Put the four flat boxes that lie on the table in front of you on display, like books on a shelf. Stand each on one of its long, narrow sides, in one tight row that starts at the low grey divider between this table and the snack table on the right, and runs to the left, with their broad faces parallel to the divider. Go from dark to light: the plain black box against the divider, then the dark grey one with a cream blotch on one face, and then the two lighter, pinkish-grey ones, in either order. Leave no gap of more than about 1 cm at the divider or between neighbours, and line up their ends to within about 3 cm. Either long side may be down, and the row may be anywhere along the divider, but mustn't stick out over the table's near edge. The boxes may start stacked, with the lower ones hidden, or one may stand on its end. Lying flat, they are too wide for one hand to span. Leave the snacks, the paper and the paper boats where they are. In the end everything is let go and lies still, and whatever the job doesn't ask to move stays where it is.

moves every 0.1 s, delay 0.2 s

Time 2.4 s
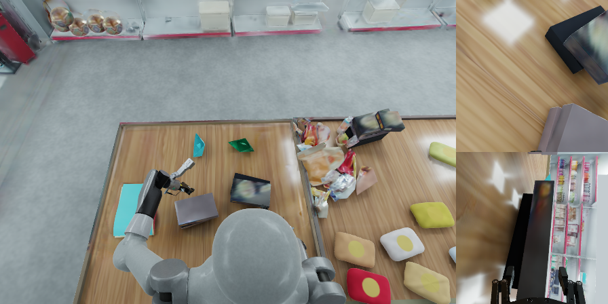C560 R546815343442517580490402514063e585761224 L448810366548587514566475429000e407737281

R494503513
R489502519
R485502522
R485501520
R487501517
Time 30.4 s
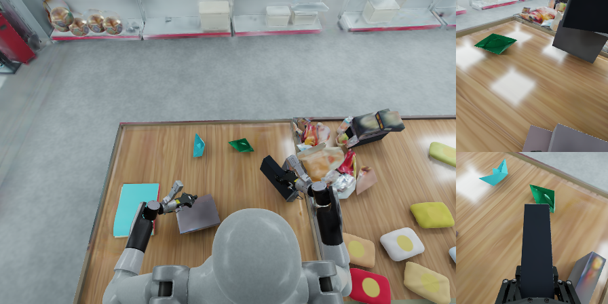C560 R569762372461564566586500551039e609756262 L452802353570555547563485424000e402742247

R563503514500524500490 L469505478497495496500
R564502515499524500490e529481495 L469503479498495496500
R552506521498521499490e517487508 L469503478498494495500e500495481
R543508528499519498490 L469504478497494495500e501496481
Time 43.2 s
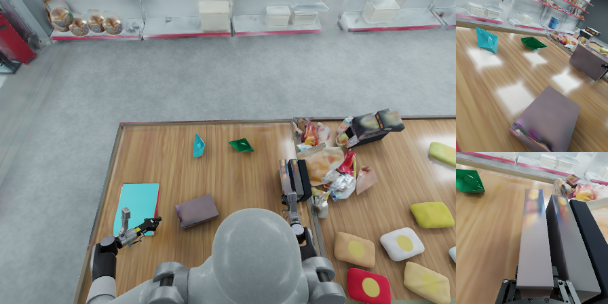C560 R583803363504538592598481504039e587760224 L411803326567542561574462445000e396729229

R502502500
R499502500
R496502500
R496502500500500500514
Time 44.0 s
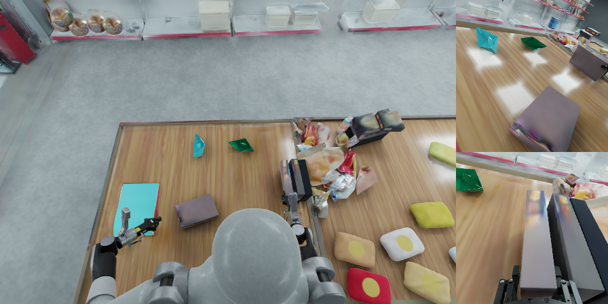C560 R583804363505538592598480503047e587760224 L410803326567542561574462445000e396729229

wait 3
R499493500500499502500
R499485500500499503500
R506483500500500506500
R510485499499500509500
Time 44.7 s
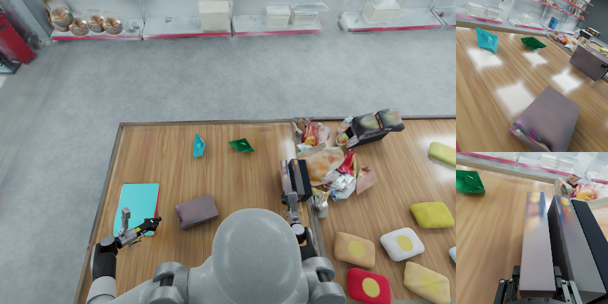C560 R582802363503538592598482504047e587760224 L410803326567542561574462445000e396729229

R509479499499501506500
R504471499 Le496494502
R482482496503491497460 Le495493503
R464496493504482494460
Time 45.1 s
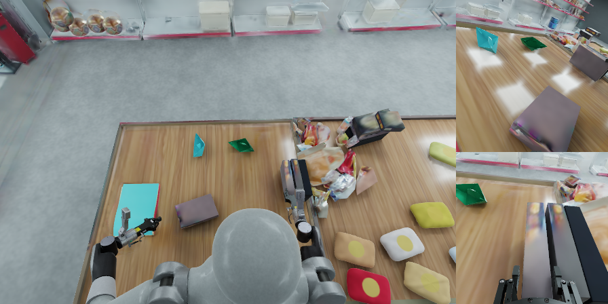C560 R584794363500539592600492504047e588759223 L411803326567542561574462445000e396729229

R452512488504476490466
R447515487505473488486
R447519486504472488500
R449517489505471489500e519499519
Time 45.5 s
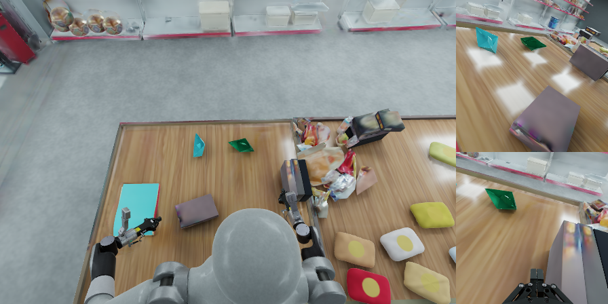C560 R565793360475534591592478533000e596757224 L410803326567542561574462444000e395728229

R451515490506471489500e516502524
R453514491507472488500 Le495493503
R453513491507472488500 Le495493503
R453513492506472489500
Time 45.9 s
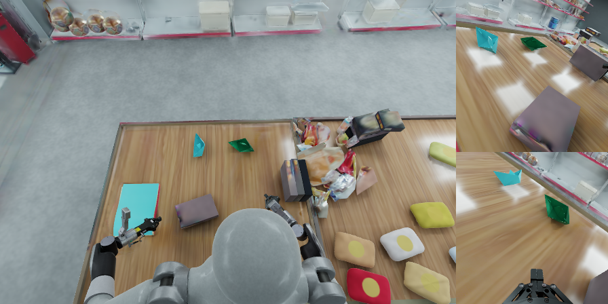C560 R544799355444533576565460565000e604756233 L411803326567542561574462445000e395727230

R453512493506472489500
R453511494507472488500
R452511494508471488500 L506504499
R451511493507471489500 L511509497
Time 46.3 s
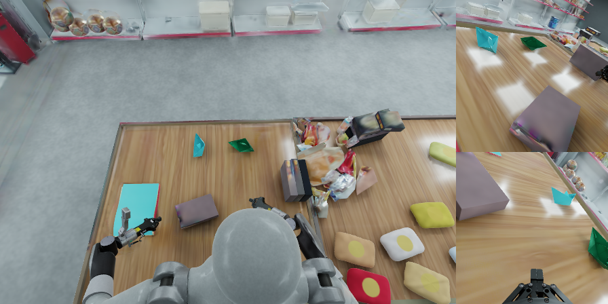C560 R526805351425538554531448580000e606758246 L410803326567542561574462444000e394727230

R450511494507473490500e476508546 L518513495
R448510494507473490500e469507546 L521515493
R451509494506476491500 L522516493
R457506497506480493500 L522517493
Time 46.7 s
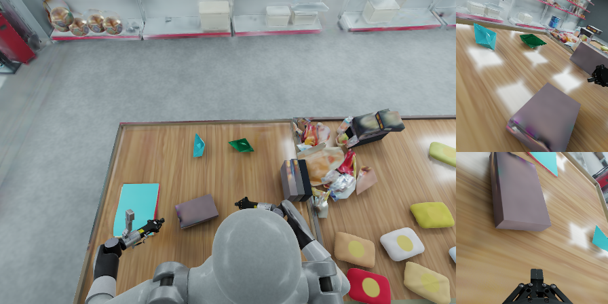C560 R506811347416549524487439578000e601760264 L415808324567543561574462445000e395728229

R468505497504485495500 L519513495
R475504498502489496500 L517510497
R487502499501494498500 L510505499
R495499501 L504500500
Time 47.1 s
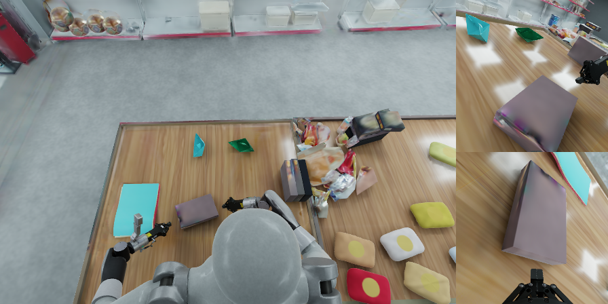C560 R489815345418557504460437567000e590761278 L423815321567543561574462445000e398731227

L501499501
L501499501
hold
hold
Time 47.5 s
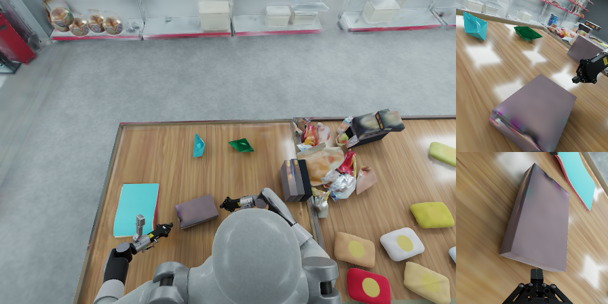C560 R488815345418557503459437566000e587761281 L424815321567542561574462445000e399733227

R500508499 L502507502
R499516499 L503514502
R497525498 L506523502
R496529499 L507529504
R492522497 L511521506
R488511495 L513511507
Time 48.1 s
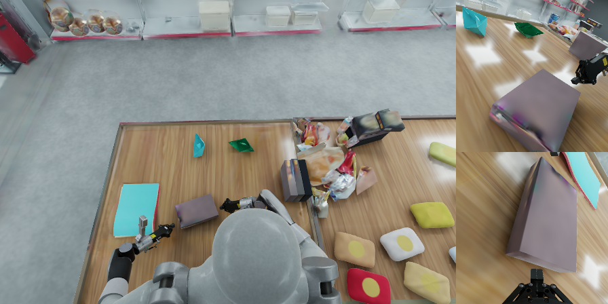C560 R487824344418557503459437565000e585761281 L426824321567543560574462444000e401738230

R488503495 L511504505
R491501497 L509501503
R493501497 L508500503
R492501497 L509501502
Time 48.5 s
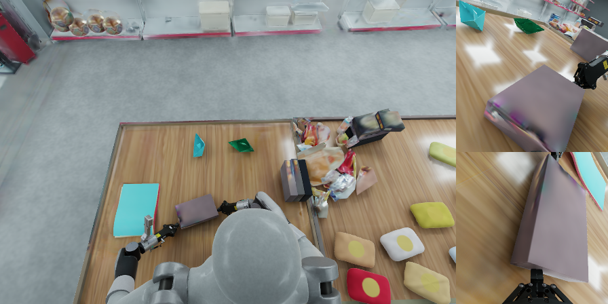C560 R483827343418557503458437566000e582762282 L430826324567542561574462445000e404741231

R496491497500501500500 L509491502
R499481496 L510482502500502499500
R502468497500501502500 L512468506501504499500
R505461499500502502500 L513461509501504499500
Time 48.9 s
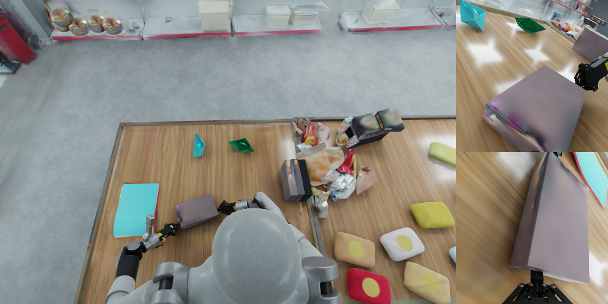C560 R483825343419559504458438566000e583762281 L431824324567544561575462445000e403739230

R506461500496505502500 L515461511498503496500
R506465501492508503500 L515465511495501493500
R504473501489510503500e501504487 L514472510493499491500
R502480499487511503500e496505487 L513480508491497490500
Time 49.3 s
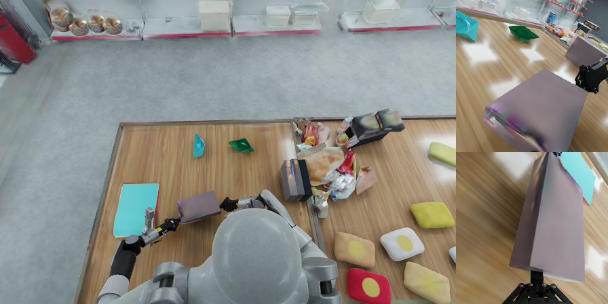C560 R488811345419559508465442573000e588762277 L435811329569543558572456446000e398733229

R500484498485512504500 L511486507489496491500
R500486499485511504500 L511488507490496490500
R499489499486511504500 L510489507490496490500e504506501
R499490499486511504500 L510491507490495490500
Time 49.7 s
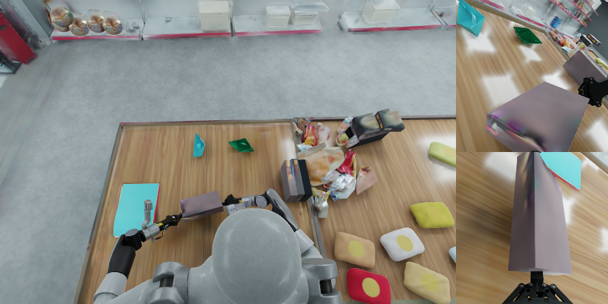C560 R491806346420559510480459589000e587763273 L438805331571543556569439460000e397732230

R499492498485511503500 L510491507490495489500
R499492499485511503500 L510492506490495489500
R498493498485510504500 L508494506490495489500
R498495497486510504500 L509495506489495489500
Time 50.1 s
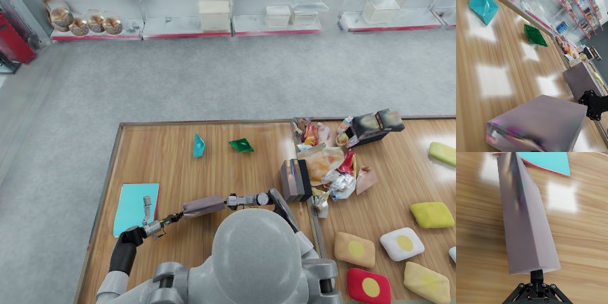C560 R493804347420559512498478598000e586764271 L440804333572544554563425477000e398734231

R498496497486510504500 L508496506489495490500
R498496497485510505500 L508496505490495490500
R497496497488508504500e499501497 L507496505492496491500
R496497496491506503500e501500498 L507497504494497493500
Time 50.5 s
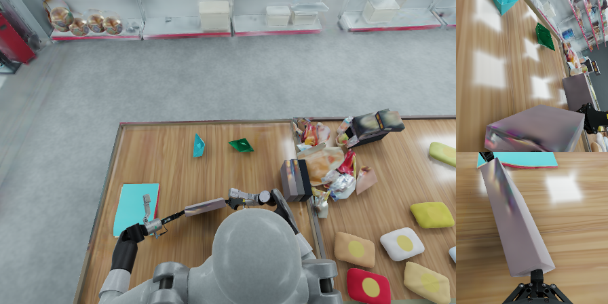C560 R495804348420559513516499599000e584765269 L441804335573544553554416496000e400736232

R496498495495502502500 L506496503498498495500
R495497495 L506496502
R494497495 L506495501
R494497495 L505495501
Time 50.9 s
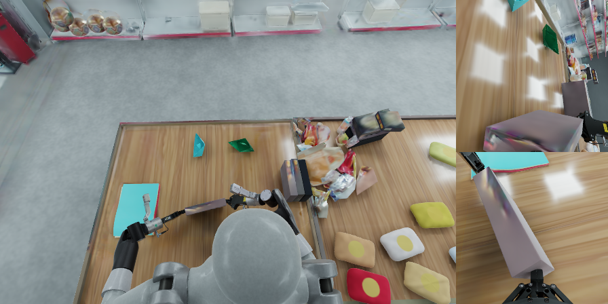C560 R496804349420559514522506597000e584766268 L441804336573544553550413503000e401738233

R494497495 L505495501
R494497495 L506495501
R495497495 L506495501
R494497495 L506495501
R494497495 L506495501
R494497495 L505495501
R494497495 L505495501
R494497495 L506495501
R494497495 L506495501
R494498495496499501500 L506497501497501497500
R494499494492499500500 L506498500493501496500
R494498495488499499500 L505499501489500495500
R493499496485498498500 L505500501486500495500
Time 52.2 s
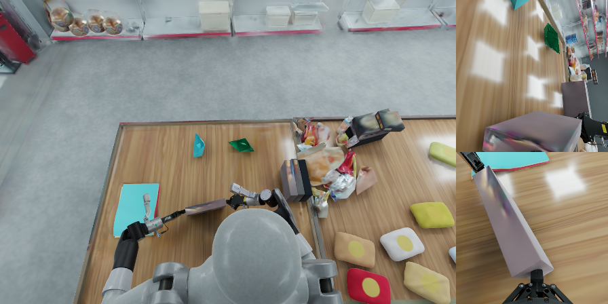C560 R496805348421560511523512597000e583765271 L442805336574545550548413508000e401738234

R493498498487498499500e500493524 L505500502489501495500e493495515
R493497499490499499500e503492521 L505498502492501495500e489491515
R494500496495498500500 L505500500495501497500
R494501496 L505502501
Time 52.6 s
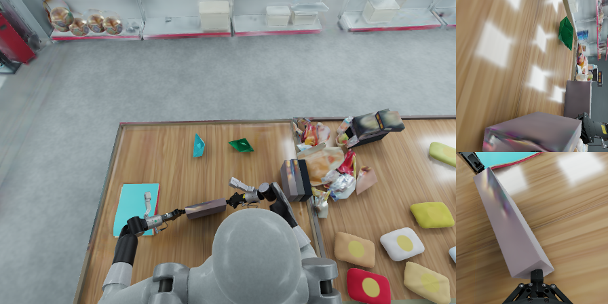C560 R496806348423564499524529593000e583763277 L442806335576550542544413524000e399738238

R500500497 L501500499e492491506
R505498498 L496498498e489485506
R511491500e517494505 L488497495
R516486504e522491507 L481495496
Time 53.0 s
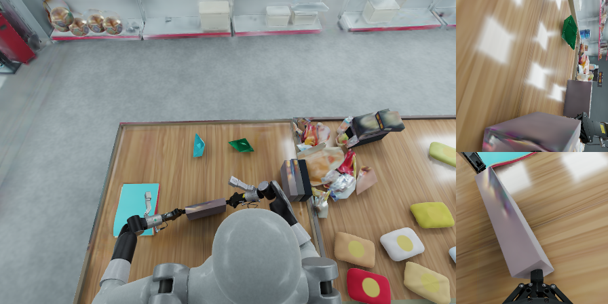C560 R496807347423563497521530593000e585762280 L441807335577549541542413525000e397735241

R509477501506492499500 L472495495
R495467495510485500500 L467493495e487479507
R480467493514481501500 L470494497500500501540e488480508
R471474493516479502500 L476496498499500502540
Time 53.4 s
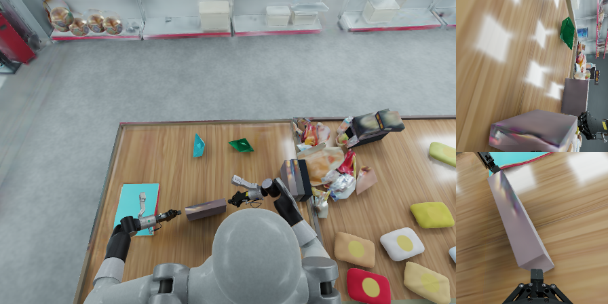C560 R498797346423563492511525596000e589758284 L432804334578548541541412524000e393730242

R465487494514480502540e491483532 L488498499499500501540
R464499497511483501540e487482531 L496499500500500500540
R475505500509487500540 L499500500500500500529
R479503499506491501537 L499500500500500500516e496491505
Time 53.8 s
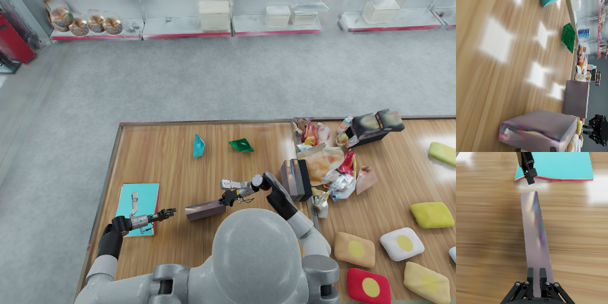C560 R485792344425564483482505598029e587754293 L426803333577549541543413524053e391725245

R490502500503496500525 Le496491504
R497500500501499500513e500496505 L497500499
Re503496504 L499500500
R502501501
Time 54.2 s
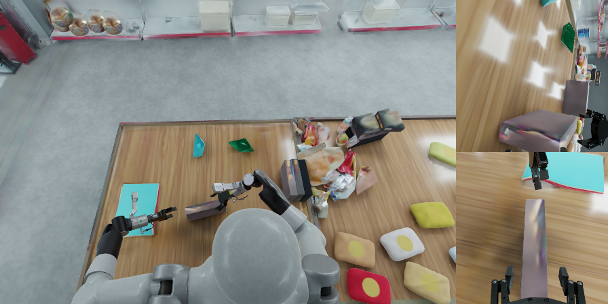C560 R479792343425564481475500597066e583751298 L426803333577549540543413524068e390724245

hold
hold
hold
hold
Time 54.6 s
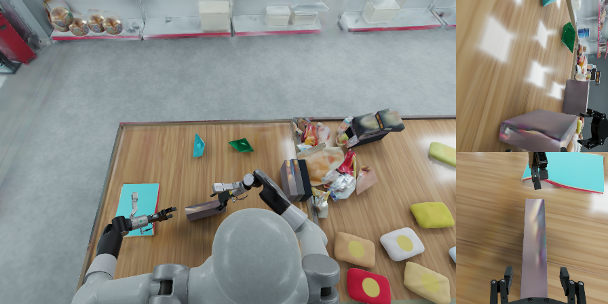C560 R479793343426564481475500597066e584751299 L426803333577549540543413524068e390724245

hold
hold
R500505499
R500511497
R498519496
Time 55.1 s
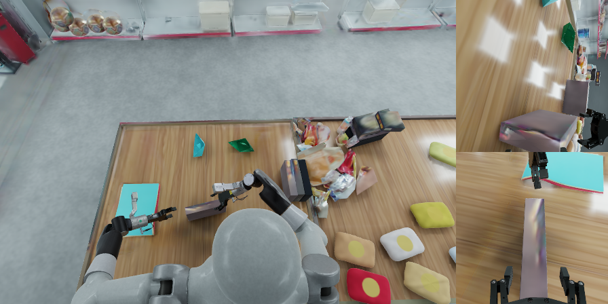C560 R480793344425564481475499597066e583751299 L426803333577549541543413524068e390724246

R496523496e497500501
R494520496e497498503
R496516498
R498508500500500499460
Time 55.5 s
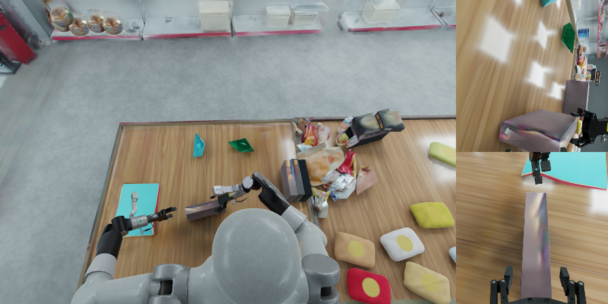C560 R478800343425564481475499597066e583751298 L426803333577549541543413524068e390724246

R498503499499500499460
R499501500500500500460
R499501499500500500462
R500501499500500500462
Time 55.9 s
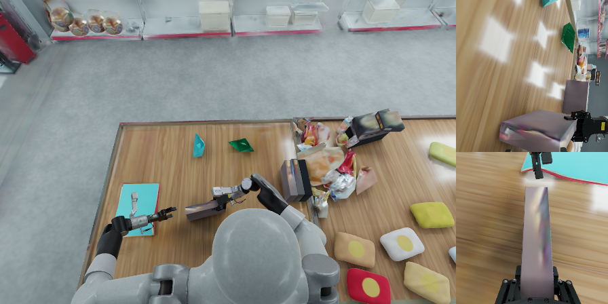C560 R478803343426564481475500597039e582751299 L426803333577549541543413524068e390724246

R500500499500500500462
hold
R501492500
R502483500
R515482507501509500490
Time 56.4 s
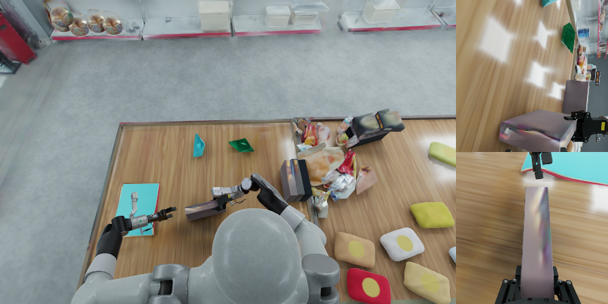C560 R478802342426565481475500597039e584751298 L426803333577549541543413524068e390724246

R529485515502517500490
R545495517502524499490
R550498517503528498490
R553500516502529498490
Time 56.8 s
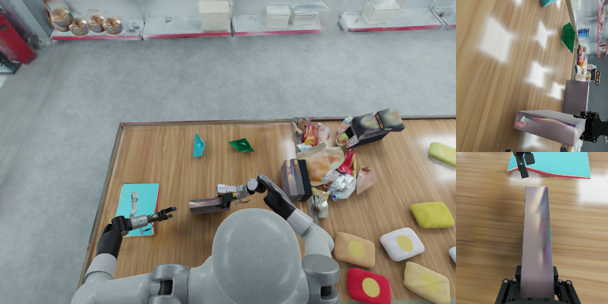C560 R488797348425566499497498600039e593753291 L426803333577549541543413524068e390724246

R552500515502529499490
R550500515502530499490
R549500513502530499490
R548499513502530499490
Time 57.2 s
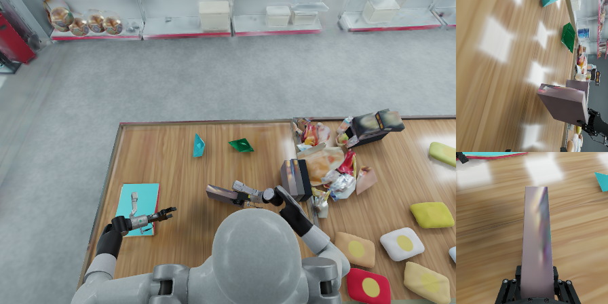C560 R510796356435567535541493591039e603757273 L426803333577549541543413524068e390724246

R547500513502530499490
R545499513502529499490
R546499514502529499490
R548497516503530499490e461515468
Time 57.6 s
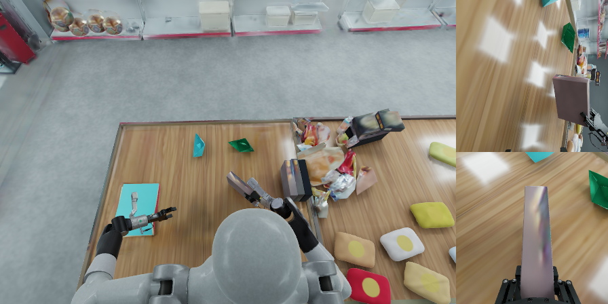C560 R531797362459567561575488565039e599761256 L426803333577549541543413524068e390724246

R549498517503531500490e454514473
R548498516503530500490
R548499516503528499490
R541504513502520500490
